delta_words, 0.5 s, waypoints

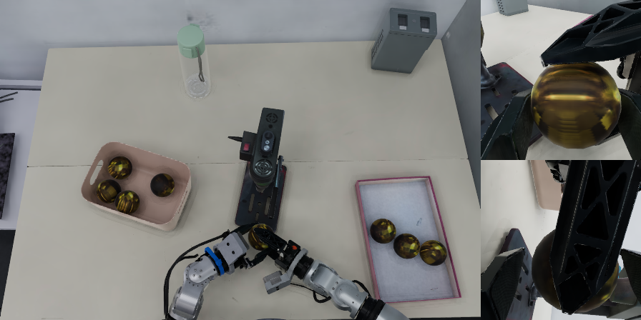R 49 987 225, -80 12 59, -9 -99 7, 79. L 56 987 226, 83 19 53, 54 -1 -84, 57. Camera 1079, 1 92 39, 100 -1 0

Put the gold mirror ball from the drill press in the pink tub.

R right 21 up 3 near 14 tipaway 0 open 2 L left 8 down 7 away 19 ccw 1 close 7
